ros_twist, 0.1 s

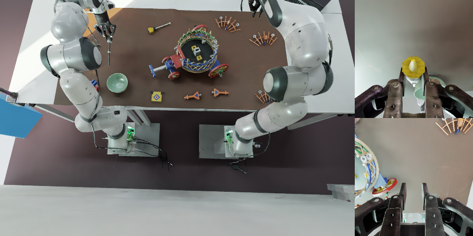R 544 -371 376, -2 -5 -100, 1 -100 5, 26. L 546 470 151, -36 -2 -93, -8 -100 5, 26. Camera -219 11 1142, 25 1 -97, 3 -100 0

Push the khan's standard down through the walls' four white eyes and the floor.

right_twist: {linear: {x: 0.000, y: 0.000, z: 0.000}, angular: {x: 0.00, y: 0.00, z: 0.00}}
right_gripper: {position: 0.026}
left_twist: {linear: {x: 0.006, y: -0.102, z: 0.056}, angular: {x: -0.01, y: -0.15, z: -0.03}}
left_gripper: {position: 0.000}
